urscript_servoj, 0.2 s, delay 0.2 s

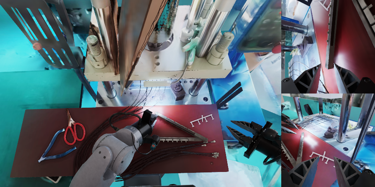R joints -75 34 8 -122 73 -48 24, 248 -313 101, 68 61 -41, 67 -74 0, 25. L joints -74 72 125 -137 77 9 -59, 304 -51 34, 58 -56 -59, -58 22 -78, 23. Camera 96 10 692, 43 -1 -90, -3 -100 0
servoj([-1.3048, 0.5999, 0.1387, -2.1359, 1.2765, -0.8353, 0.4266]) # right
rq_move(179) # right
servoj([-1.2880, 1.2613, 2.1857, -2.3947, 1.3387, 0.1594, -1.0327]) # left
rq_move(184) # left

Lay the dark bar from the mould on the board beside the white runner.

servoj([-1.1973, 1.1797, 1.9416, -2.4511, 1.0404, 0.0167, -0.8312]) # left
rq_move(182) # left
